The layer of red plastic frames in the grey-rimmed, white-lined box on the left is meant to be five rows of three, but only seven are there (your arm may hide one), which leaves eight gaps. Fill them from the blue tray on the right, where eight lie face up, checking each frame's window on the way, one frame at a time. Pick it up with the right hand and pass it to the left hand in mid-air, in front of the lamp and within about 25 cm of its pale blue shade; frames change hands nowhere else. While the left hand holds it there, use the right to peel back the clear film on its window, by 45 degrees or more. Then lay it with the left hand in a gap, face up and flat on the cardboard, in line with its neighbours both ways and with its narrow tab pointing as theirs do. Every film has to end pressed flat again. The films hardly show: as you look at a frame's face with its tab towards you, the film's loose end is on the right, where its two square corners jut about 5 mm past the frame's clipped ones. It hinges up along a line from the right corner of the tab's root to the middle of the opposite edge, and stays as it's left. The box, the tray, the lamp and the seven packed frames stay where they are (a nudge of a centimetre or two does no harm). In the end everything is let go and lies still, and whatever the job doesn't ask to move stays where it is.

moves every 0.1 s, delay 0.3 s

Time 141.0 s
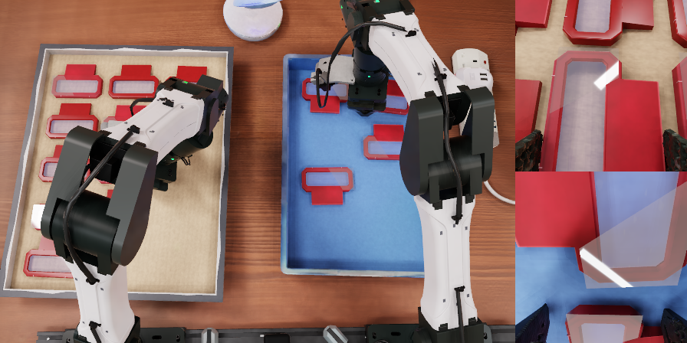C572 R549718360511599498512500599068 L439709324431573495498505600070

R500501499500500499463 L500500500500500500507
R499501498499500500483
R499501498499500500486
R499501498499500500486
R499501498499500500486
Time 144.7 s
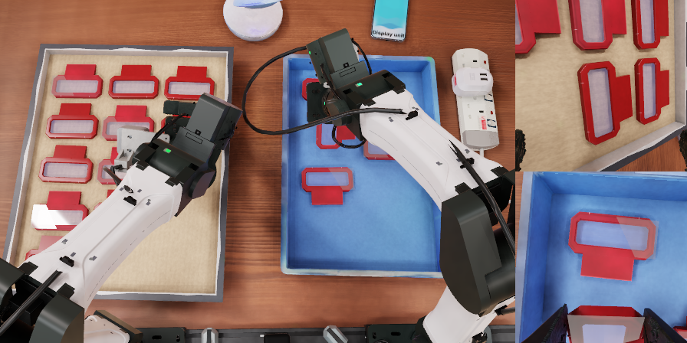C572 R529696350499588548600500502045 L465691331475580555513447584091

R485466491515525520490 L526488499508507487500
R487467492515525521490 L525489498508507487500
R488467492515525521490 L525489498508508487500
R489467492514524522490 L525489498508508487500
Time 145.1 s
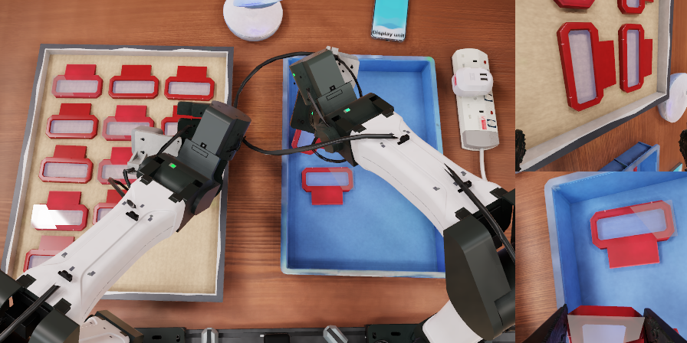C572 R523694346497584555597517480045 L473689332487576563511438577091

R490467493514524523490 L525489497507508488500
R490469493513523524490 L524489497507508488500
R492470494513523524490 L523489498507509487500
R494469495512522524490 L522489498507509487500
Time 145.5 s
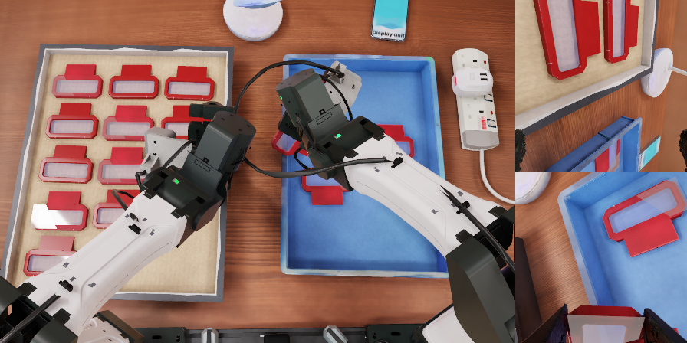C572 R519692343495578563586535463045 L480688333499571571509429570091

R495469495512520523490 L520490496506509488500
R497470497511516519490 L517490496505508491500
R498471497511515518490 L514490496505508491500
R498471497511515519490 L514489497506508490500
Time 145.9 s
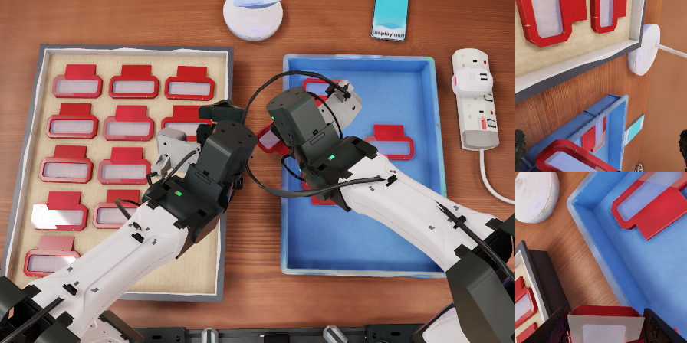C572 R516691341493573568568554450045 L487687334510564576504423564091

R498471497511514518490 L513490496505508491500
R498470497511515520490 L513490496505509491500
R498470497511516523490 L513489497506510490500
R499471497511517525490 L511489497506509491500
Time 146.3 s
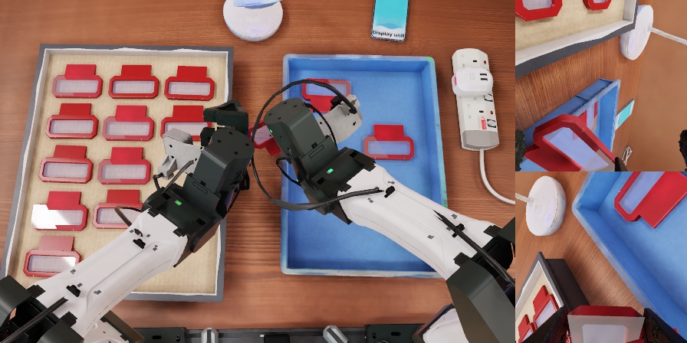C572 R514691339491568572552565445045 L490686334518558579501419559091

R500472497511517526490 L508491496504508493500
R501473498510515523490 L505491497503507496500
R501473498509512519490 L504490498503506497500
R502473499508509513490 L503489499503505497500
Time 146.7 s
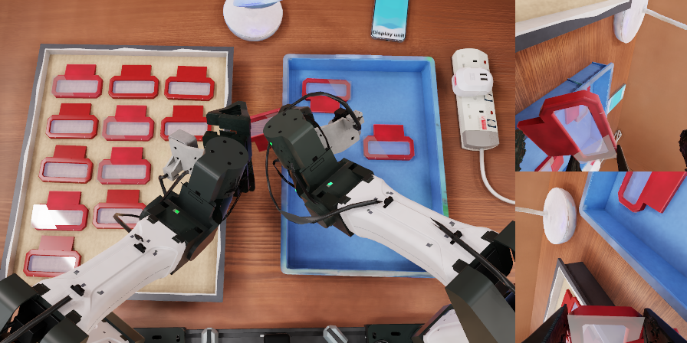C572 R513690339489562577531576443045 L493686333527552581497417555091

R502472499508506509490 L502489500503504498500
R502472499508504507490 L501489500502504498500
R501473499508503506490 L502490500502503499500
R501472499508503505490 L502494500
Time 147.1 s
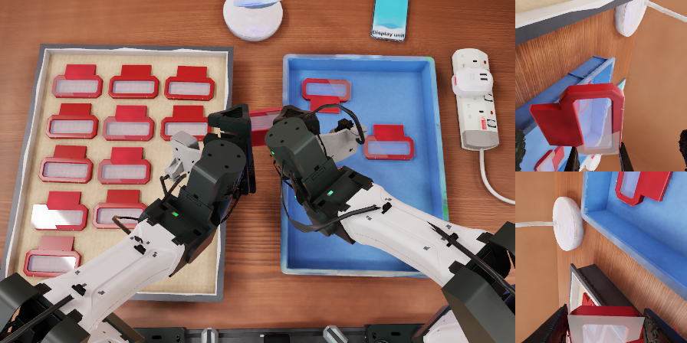C572 R513690338488559580514580442045 L494686333530551580496416555091

R501473499507503504490 L502498499
R501476499506502504490 L501499500
R501484500504502502490
R501493500
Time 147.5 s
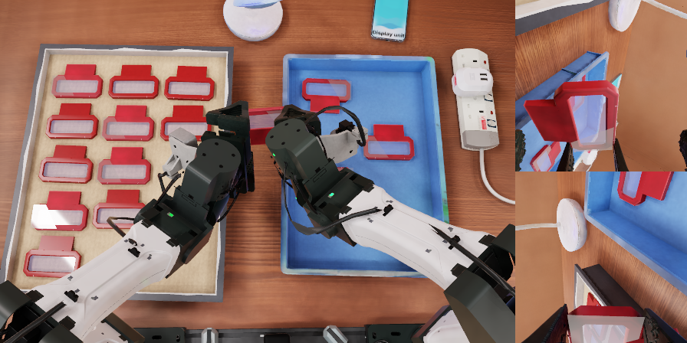C572 R513689338488557581511582444045 L494684333533549581497415553091

hold
hold
hold
hold
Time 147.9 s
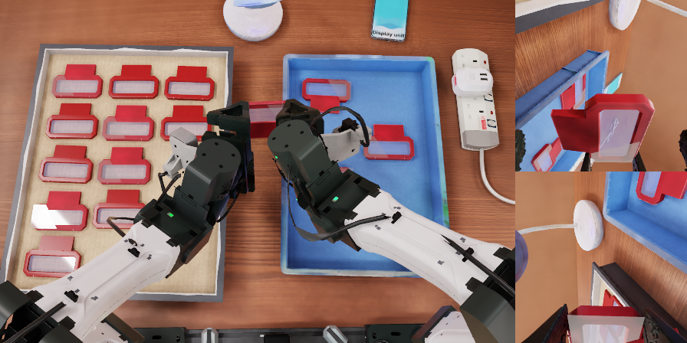C572 R513684338489553584508585447045 L494684333533549580497415553091

L500498501
L500498501
L503501505
L506504509500501499500
L507506512
L506507510
L506505510
L507503511501501499500
